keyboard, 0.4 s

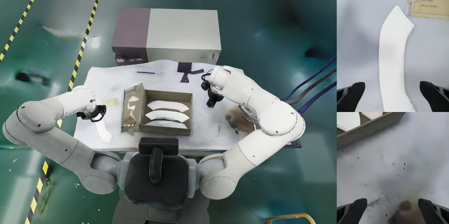R 242 949 553, 3 99 14, 51 -13 85, 59. L -402 1036 506, -8 99 15, 94 2 34, 63. Camera 1150, 0 89 46, 100 0 0

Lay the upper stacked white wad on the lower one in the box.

R> x1 L> a5 f3 s1 q1 l1
